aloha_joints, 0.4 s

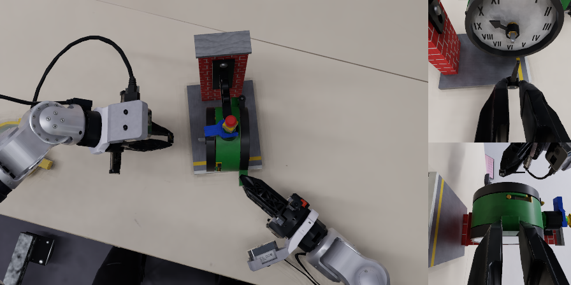R joints -10 -47 24 -3 -61 -38 -25, 247 -59 96, 50 87 3, -1 -2 100, 14. L joints -49 67 -44 -6 -46 20 -48, 289 71 99, 15 -80 -58, -98 -18 -1, 10. Camera 142 -30 848, 20 4 -98, 18 -98 0
[-0.862, 1.164, -0.773, -0.101, -0.797, 0.356, -0.838, 0.13, -0.178, -0.818, 0.414, -0.045, -1.059, -0.664, -0.429, 0.17]

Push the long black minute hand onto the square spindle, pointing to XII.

[-0.915, 1.120, -0.786, -0.127, -0.807, 0.432, -0.801, 0.00, -0.178, -0.818, 0.414, -0.045, -1.059, -0.664, -0.429, 0.00]
